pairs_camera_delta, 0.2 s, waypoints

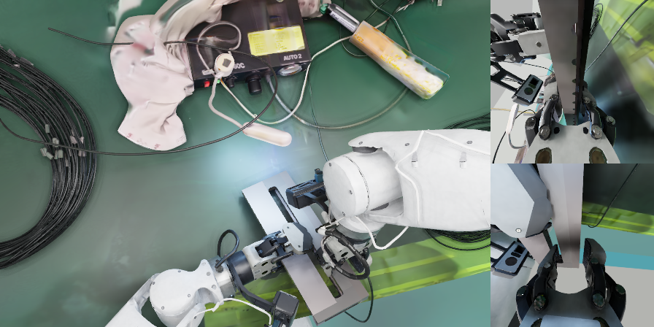R 160 174 738, -1 63 78, 90 -33 27, 44. L 105 137 780, 91 -36 22, 4 59 80, 17. Camera 853, 11 -15 -98

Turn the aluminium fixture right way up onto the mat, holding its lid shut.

R: position x=+34 y=-34 z=-33 rotation rx=-4.3 ry=+1.4 rz=+2.0 grip=-1 | L: position x=+1 y=+1 z=-1 rotation rx=+0.2 ry=+0.7 rz=+0.1 grip=-17
